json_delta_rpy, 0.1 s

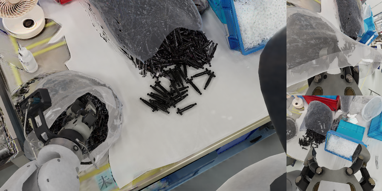R 450 -333 259, 75 24 -62, 31 -95 1, 121. L 439 169 95, 67 -54 -50, -15 -76 63, 6. Camera 91 210 843, 38 -20 -90, -47 -88 0

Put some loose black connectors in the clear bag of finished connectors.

{"left": {"position": {"x": 2.6, "y": -1.6, "z": 0.1}, "rotation": {"roll": -0.6, "pitch": -0.8, "yaw": -0.1}, "grip": 0.00}}
